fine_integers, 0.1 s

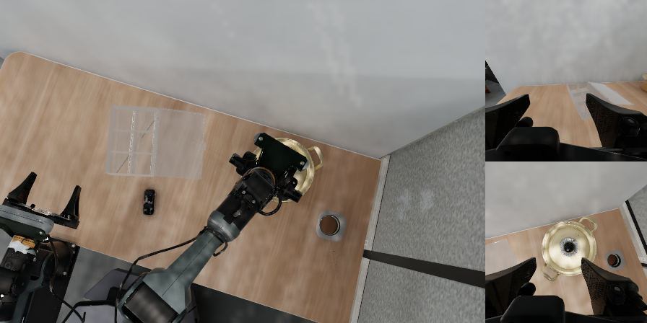R 360 -295 165, 35 -7 -93, -22 -97 -1, 77. L 178 161 159, 98 3 -20, 3 -100 -4, 100. Camera 221 -277 1121, 14 5 -99, 31 -95 0
36001,-29528,16536,30400,-3480,5700,7711,17781,16125,15939,-23982,101,-19523,9980

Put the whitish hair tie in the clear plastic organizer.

37307,-31417,15114,30530,-3591,4742,7576,17781,16124,15940,-23982,100,-19523,9980
